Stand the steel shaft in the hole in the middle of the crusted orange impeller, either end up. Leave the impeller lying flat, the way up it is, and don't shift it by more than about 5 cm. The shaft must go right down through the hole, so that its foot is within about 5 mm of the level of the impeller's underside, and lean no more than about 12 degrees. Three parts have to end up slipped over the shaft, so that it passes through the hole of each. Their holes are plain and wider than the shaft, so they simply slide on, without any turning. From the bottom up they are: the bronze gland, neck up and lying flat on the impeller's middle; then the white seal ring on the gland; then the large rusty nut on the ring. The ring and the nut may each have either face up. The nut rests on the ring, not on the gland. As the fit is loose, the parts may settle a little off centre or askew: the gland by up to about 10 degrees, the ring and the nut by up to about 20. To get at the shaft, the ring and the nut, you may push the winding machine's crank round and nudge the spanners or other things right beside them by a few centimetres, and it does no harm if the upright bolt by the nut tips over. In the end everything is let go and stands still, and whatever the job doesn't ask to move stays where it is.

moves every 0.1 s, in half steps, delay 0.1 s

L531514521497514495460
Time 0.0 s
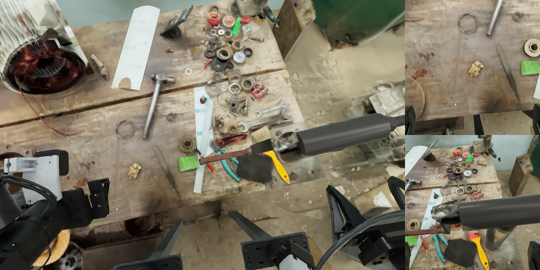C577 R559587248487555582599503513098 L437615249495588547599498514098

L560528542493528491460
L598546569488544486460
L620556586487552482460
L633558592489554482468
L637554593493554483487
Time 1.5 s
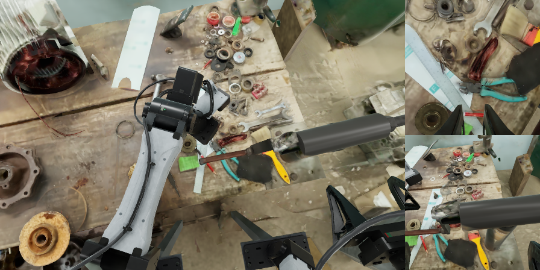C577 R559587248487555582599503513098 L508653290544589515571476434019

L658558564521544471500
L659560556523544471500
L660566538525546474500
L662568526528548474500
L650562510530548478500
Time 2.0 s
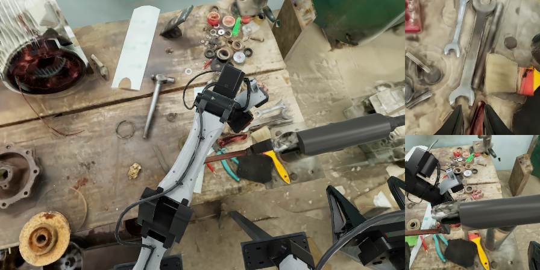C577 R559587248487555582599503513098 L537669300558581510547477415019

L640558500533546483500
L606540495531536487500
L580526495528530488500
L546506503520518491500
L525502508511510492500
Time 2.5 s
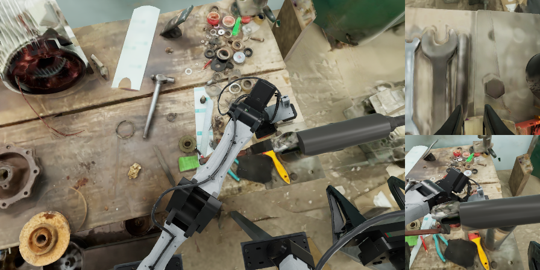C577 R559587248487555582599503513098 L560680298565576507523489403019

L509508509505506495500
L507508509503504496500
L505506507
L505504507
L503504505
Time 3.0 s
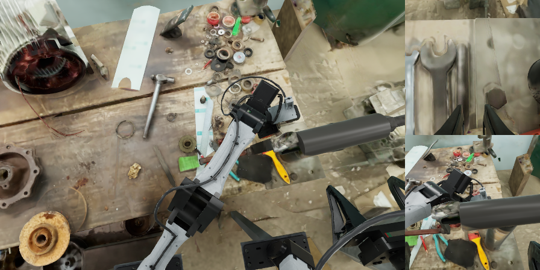C577 R559587248487555582599503513098 L562681298566575508521492402019

L504502503
hold
hold
hold
hold
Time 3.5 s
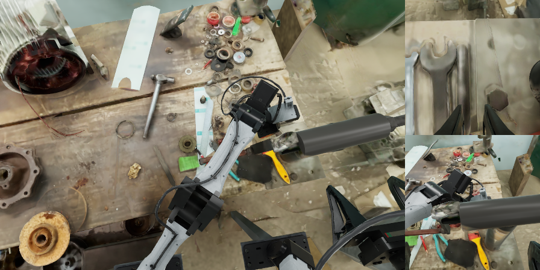C577 R559587248487555582599503513098 L562681299566574507520491402019

L505504507
L508510513498498498500
L508518511
L500530502493496503500
L497532495491496503500
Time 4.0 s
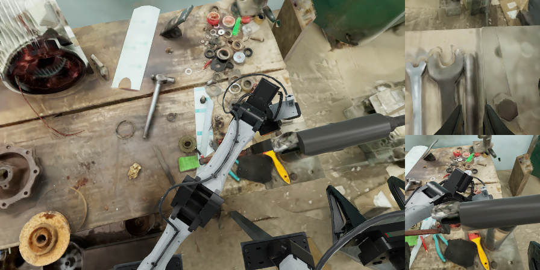C577 R559587248487555582599503513098 L564682301568573508519493402019

L497528495493496503500
L498528498496498501500
L497534495495498503500
L497538495493498503500
L497540493493498503500
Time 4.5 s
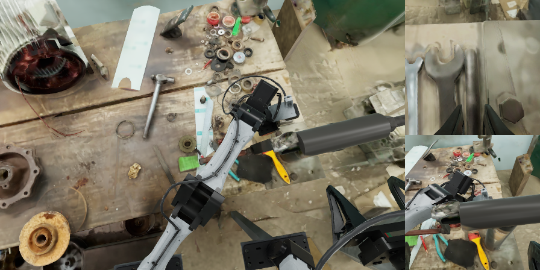C577 R559587248487555582599503513098 L564685302568573508519493402019

L497536493493498503500
L495528493495498503500
L497520495
L497516495
L497510495
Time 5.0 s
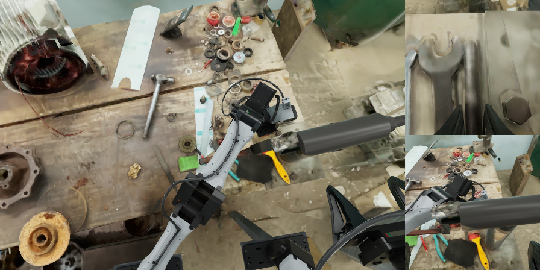C577 R559587248487555582599503513098 L564688301568573507519492402019

L497510495
L497510495
L496508497
hold
hold
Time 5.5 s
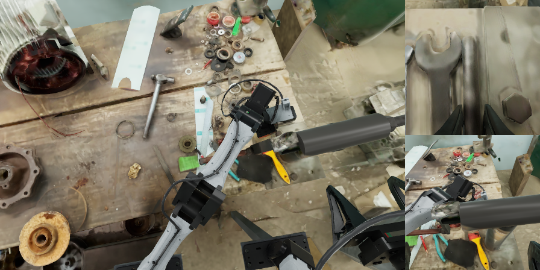C577 R559587248487555582599503513098 L563689301567574507520491402019

hold
L500504500
L500508500
L498508500
L500506500
L500504500
hold
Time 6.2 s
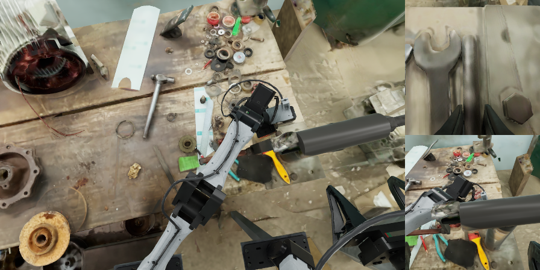C577 R559587248487555582599503513098 L563690301567574507520490403018

hold
hold
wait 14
L498502500498500500482
L498502500498500500482
L500502498498500500489
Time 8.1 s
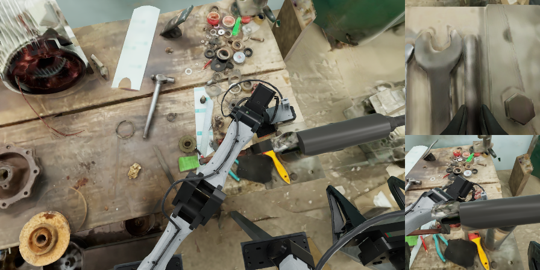C577 R559587248487555582599503513098 L563690301567574507521491403013

L500500498498500500489
L500502498498500500488
L497466495
L495430493
L460404498490494500490
L426382504484490497490
L385370510484484501490
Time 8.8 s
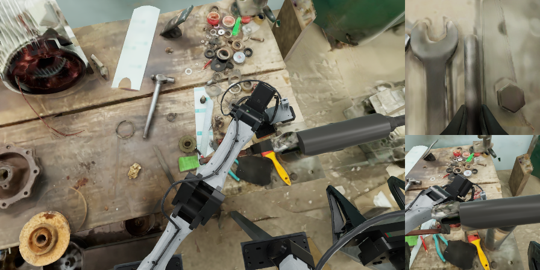C577 R559587248487555582599503513098 L560689299564577504522486404013

L355356507485480506490
L339356490490482513490
L341366470496488522490
L348386449499496528490
L352404440501502535490
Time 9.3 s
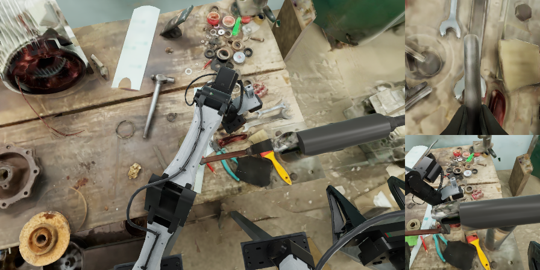C577 R559587248487555582599503513098 L528677299551586500540476412013

L351420429498504536490
L348428425498506538490
L340430424498504538490
L338430423498504538490
L340432422498504536490
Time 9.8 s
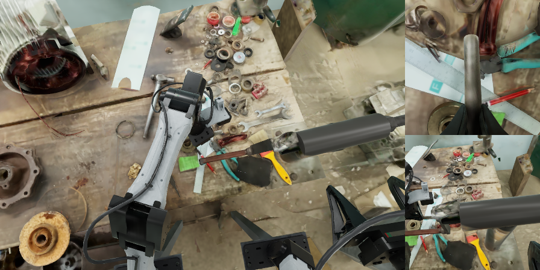C577 R559587248487555582599503513098 L497671285527596492547480414013

L343436416495504534490
L344438412493502533490
L344442410491500533490
L345444406491500533490
L346444402489500533490
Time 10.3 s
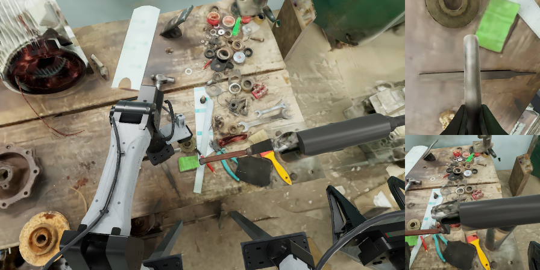C577 R559587248487555582599503513098 L465666270505599483554484417013

L348444400489498533490
L348444399486498534490
L351444395484498536490
L351442391484500536490
L354440389482502538490
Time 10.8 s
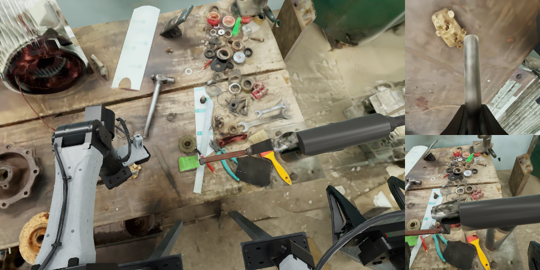C577 R559587248487555582599503513098 L434661252487595473563487423013

L354438387479502539490
L354434385477502541490
L357432384475502543490
L357428384473502544490
L356426388472500546490
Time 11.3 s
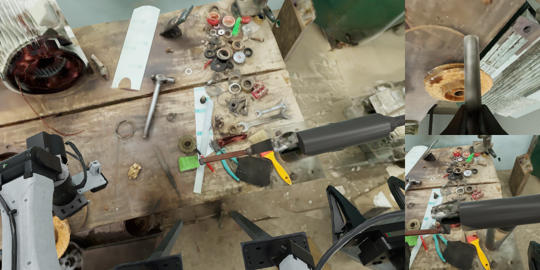C577 R559587248487555582599503513098 L405655231470586458570490429013

L363428395475500545490
L370432402477498543490
L402460428482500536490
L429488450487502530490
L461508476493506521490
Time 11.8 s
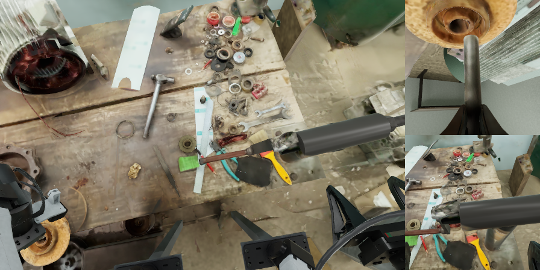C577 R559587248487555582599503513098 L382651212458572444576494435013

L477514492499506518490
L482496501501504516490
L482480501501502516490
L484470499501502516490
L488470496500502514490
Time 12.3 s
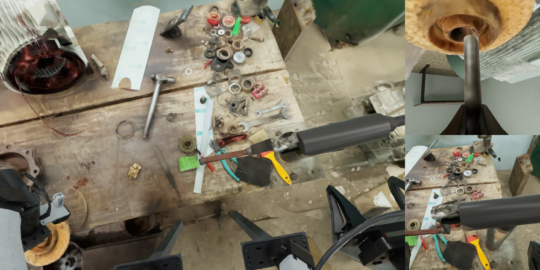C577 R559587248487555582599503513098 L380658211455570444575496434013

L491470494498502512490
L491468494498502510490
L493470495498502510490
L494474497501502508490
L496480497501500506490
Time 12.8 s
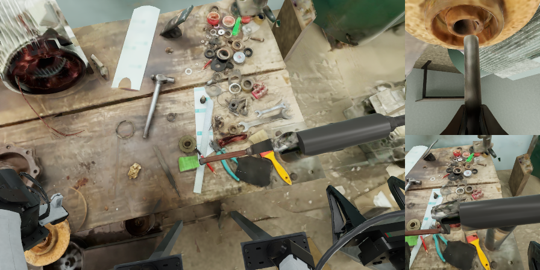C577 R559587248487555582599503513098 L379656210452568444574497433013

L498490500
hold
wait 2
L490516496
L481532493
L481544493
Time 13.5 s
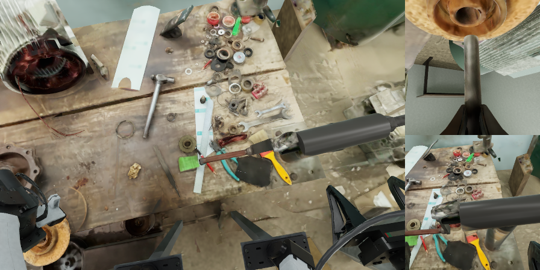C577 R559587248487555582599503513098 L378654210450567444575500433013

L487554494
L496546499
L498538502
L498530502
L500528500
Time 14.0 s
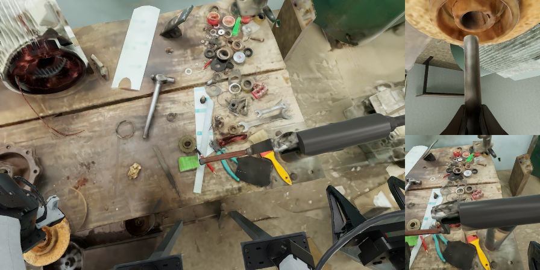C577 R559587248487555582599503513098 L375657209449567445575502434013

L502526498497502493490
L503528496495500493490
L503524496497500495490
L502516498
L502506500
